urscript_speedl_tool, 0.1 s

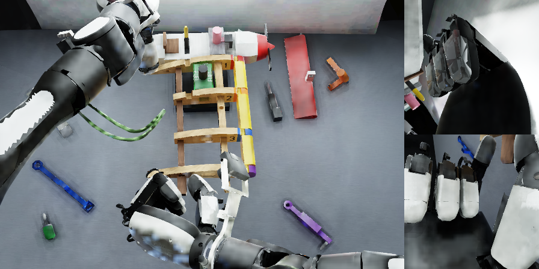R -37 639 228, -1 79 61, 100 1 -1, 25, tips 38 98 69, 40 49 75, 25 72 4, 40 72 -9, 54 69 -26. L -99 635 474, 50 87 1, -2 0 100, 56, tips 27 -110 72, 31 -31 74, 17 -69 6, 31 -69 -8, 46 -70 -20. Camera 745, 0 90 44, 100 0 0

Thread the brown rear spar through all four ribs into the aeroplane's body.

speedl(in_tool([-0.036, -0.009, -0.075, 0.01, 0.04, 0.02]), a=5) # right
rq_move(176) # right
set_thumb([0.000, 0.000, 0.000]) # right
set_index([0.000, 0.000, 0.000]) # right
set_middle([0.000, 0.000, 0.000]) # right
set_ring([0.000, 0.000, 0.000]) # right
set_little([0.000, 0.000, 0.000]) # right
speedl(in_tool([-0.022, 0.032, -0.099, 0.06, -0.04, -0.01]), a=5) # left
rq_move(93) # left
set_thumb([0.000, 0.000, 0.000]) # left
set_index([0.000, 0.000, 0.000]) # left
set_middle([0.000, 0.000, 0.000]) # left
set_ring([0.000, 0.000, 0.000]) # left
set_little([0.000, 0.000, 0.000]) # left
